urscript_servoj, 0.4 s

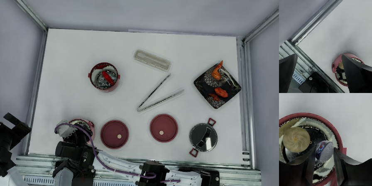R joints 78 150 136 -37 31 18, 199 284 76, 62 43 -65, 69 -70 19, 36. L joints 46 61 72 -62 0 0, 170 488 256, 44 46 -77, 72 -69 0, 89. Camera 197 -1 1009, 21 1 -98, 6 -100 0
servoj([1.3640, 2.6128, 2.3777, -0.6510, 0.5401, 0.3116]) # right
rq_move(154) # right
servoj([0.8004, 1.0638, 1.2560, -1.0837, -0.0020, -0.0018]) # left
rq_move(3) # left

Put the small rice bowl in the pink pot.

servoj([1.3711, 2.6459, 2.4308, -0.6539, 0.5488, 0.3142]) # right
rq_move(255) # right
rq_move(0) # left
